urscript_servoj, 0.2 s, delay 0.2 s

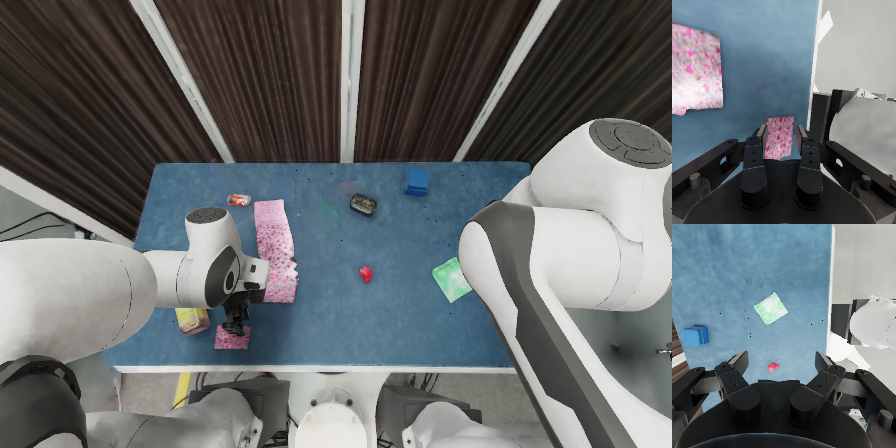R joints 0 -40 -1 -154 0 112 45, 325 -256 312, -3 2 -100, -100 2 3, 85. L joints -3 -3 -1 -166 -5 135 42, 218 228 64, -46 -3 -89, -88 -6 46, 38. Camera 134 -12 888, 39 3 -92, 5 -100 -1
servoj([0.0006, -0.6995, -0.0179, -2.6795, 0.0072, 1.9500, 0.7845]) # right
rq_move(0) # right
servoj([-0.0445, -0.0552, -0.0164, -2.8951, -0.0792, 2.3565, 0.7244]) # left
rq_move(142) # left

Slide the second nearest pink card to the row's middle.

servoj([-0.0894, 0.0489, -0.0611, -2.7534, -0.1335, 2.3186, 0.6769]) # left
